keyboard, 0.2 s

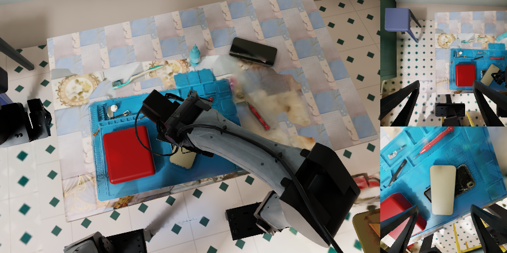R -2 709 195, 4 98 18, 95 2 -31, 98. L -324 496 168, -9 90 43, 97 -1 23, 98. Camera 798, 0 95 31, 100 0 0

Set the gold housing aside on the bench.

R> a4 f5 s1 e1
